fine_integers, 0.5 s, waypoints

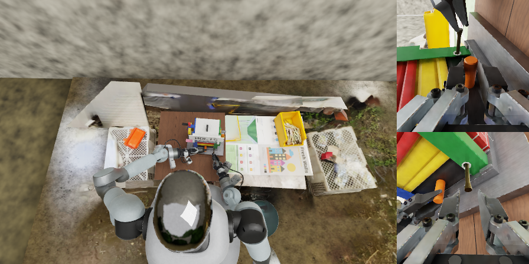R 354 -123 48, 88 32 -36, -4 -70 -72, 19. L 383 -66 48, 19 -95 -24, -2 24 -97, 14. Camera 63 -34 1337, 33 1 -94, 3 -100 0
35392,-12313,4806,-20865,5602,-12164,1927,38283,-6611,4769,-1945,23571,-18494,1386

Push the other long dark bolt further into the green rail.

34942,-12184,4872,-20861,5604,-12155,0,38079,-6320,3805,-1997,23810,-18202,0
